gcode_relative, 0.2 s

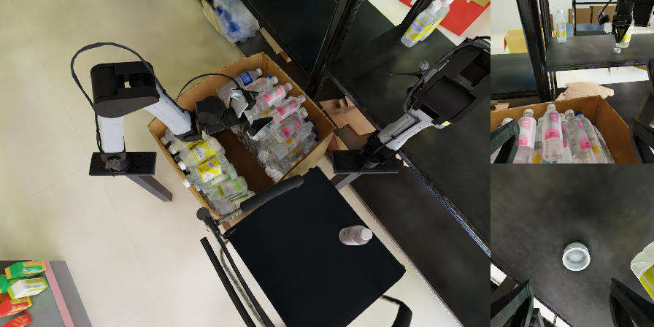R 160 -569 66, -2 1 -100, -2 -100 -1, 67. L 150 -56 100, 42 -90 -14, -91 -42 0, 97. Camera -291 2 829, 33 -1 -94, -1 -100 0

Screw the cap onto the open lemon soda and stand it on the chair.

T1 G91 G1 X0.4 Y-2.2 Z-7.7 A0.0 B0.0 C0.0 S67.6
T2 G91 G1 X0.0 Y0.0 Z0.0 A0.0 B0.0 C0.0 S98.2
